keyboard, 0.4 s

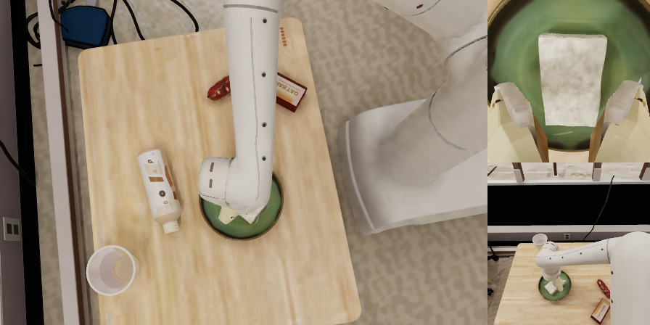R -6 987 126, 0 100 -1, 61 1 79, 104. Camera 1048, 0 98 21, 100 0 0

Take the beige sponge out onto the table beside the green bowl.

> f18 x42
